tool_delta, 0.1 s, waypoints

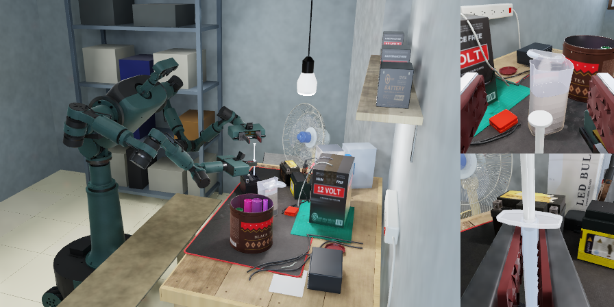R 101 695 1782, 86 10 49, 49 0 -87, 5. L 103 594 1792, 28 5 -96, -96 0 -28, 44. Camera 832, 0 34 94, 100 0 0

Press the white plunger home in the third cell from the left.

R498500500500501500495 L499501500500499500456
